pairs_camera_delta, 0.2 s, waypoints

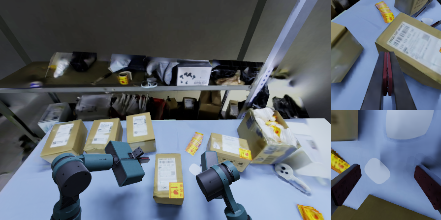R 171 289 608, 0 45 89, -1 89 -45, 66. L -78 199 542, 59 25 77, 57 55 -61, 0. Base. Camera 665, 0 -74 -68

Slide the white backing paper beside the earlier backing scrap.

R: position x=-4 y=-7 z=+9 grip=+1 | L: rotation rx=+0.0 ry=+0.0 rz=+0.0 | base forward=+0 left=+0 turn_left=+0.0
